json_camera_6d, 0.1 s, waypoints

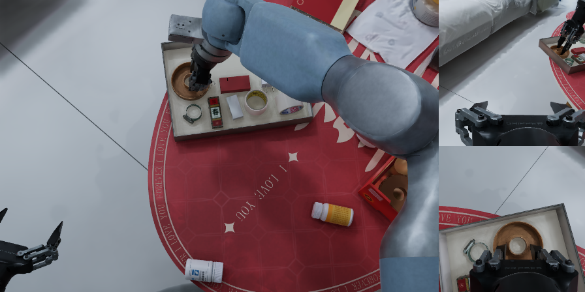R -58 -140 1155, -26 23 94, 6 -96 26, 40. L -329 122 972, 20 -60 77, 97 22 -9, 104. Camera 1101, 0 -25 -97
{"right": {"position": [-0.058, -0.140, 1.155], "rotation": [-0.964, -0.126, -0.233, 0.064, -0.964, 0.256], "gripper": 0.040}, "left": {"position": [-0.329, 0.122, 0.972], "rotation": [0.113, -0.768, -0.630, 0.972, 0.216, -0.088], "gripper": 0.104}}

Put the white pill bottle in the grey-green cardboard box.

{"right": {"position": [-0.058, -0.140, 1.113], "rotation": [-0.965, -0.122, -0.232, 0.060, -0.965, 0.256], "gripper": 0.041}, "left": {"position": [-0.329, 0.122, 0.972], "rotation": [0.113, -0.768, -0.630, 0.972, 0.216, -0.088], "gripper": 0.104}}
